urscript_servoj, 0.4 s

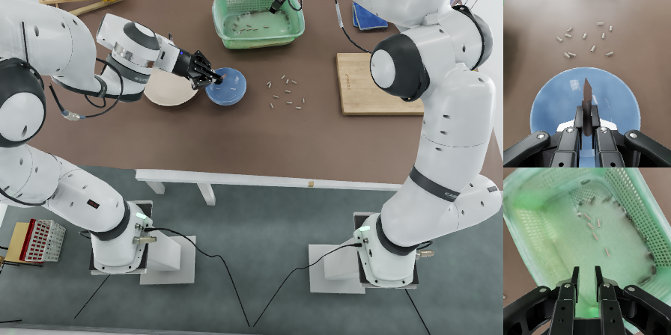R joints 19 35 4 -78 20 123 -56, 678 -39 130, 5 38 -92, 95 -31 -8, 20. L joints -29 -8 5 -148 -77 135 124, 417 127 88, 7 -76 -65, -100 -10 1, 11. Camera -199 -11 923, 37 2 -93, 5 -100 0
servoj([0.3299, 0.6042, 0.0768, -1.3602, 0.3418, 2.1486, -0.9796]) # right
rq_move(196) # right
servoj([-0.5142, -0.1379, 0.0884, -2.5757, -1.3365, 2.3574, 2.1717]) # left
rq_move(223) # left

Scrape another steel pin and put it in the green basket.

servoj([0.2760, 0.3976, 0.1029, -1.6627, 0.4379, 2.1248, -1.0205]) # right
rq_move(198) # right
rq_move(255) # left
